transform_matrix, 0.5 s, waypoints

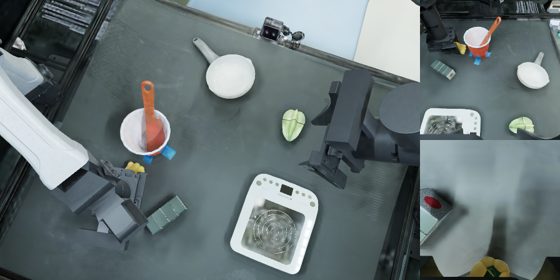R 124 -192 29, 0 2 -100, 17 -99 -2, 43. L -8 124 239, -1 -73 -68, -100 3 -1, 74. Camera 153 -2 766, -22 -7 -97, -31 95 0
right matrix: 0.986 0.166 0.004 0.124 0.166 -0.986 0.018 -0.192 0.007 -0.017 -1.000 0.029; gripper: 0.043
left matrix: -0.025 -1.000 -0.014 -0.008 -0.683 0.027 -0.730 0.124 0.730 -0.009 -0.683 0.239; gripper: 0.074

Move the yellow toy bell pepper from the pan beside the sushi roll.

right matrix: 0.986 0.164 -0.008 0.122 0.164 -0.986 -0.008 -0.196 -0.009 0.006 -1.000 0.021; gripper: 0.004
left matrix: -0.025 -1.000 -0.013 -0.008 -0.684 0.027 -0.729 0.124 0.729 -0.009 -0.684 0.239
